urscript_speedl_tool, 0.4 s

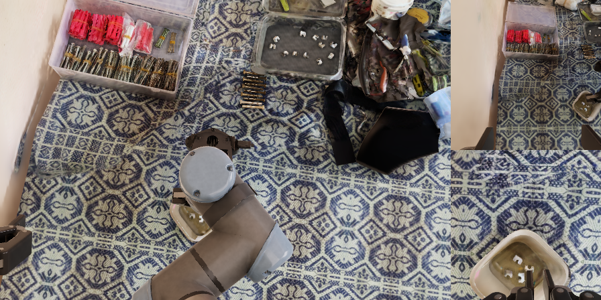R -26 1097 147, 0 100 0, 100 0 -7, 14. L -284 712 80, 8 88 47, 99 -1 -14, 87. Camera 1161, 0 98 22, 100 0 0

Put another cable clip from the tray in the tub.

speedl(in_tool([0.237, 0.156, -0.006, 0.00, 0.00, 0.00]), a=5) # right
rq_move(166) # right
speedl(in_tool([0.000, 0.000, 0.000, 0.00, 0.00, 0.00]), a=5) # left
rq_move(1) # left
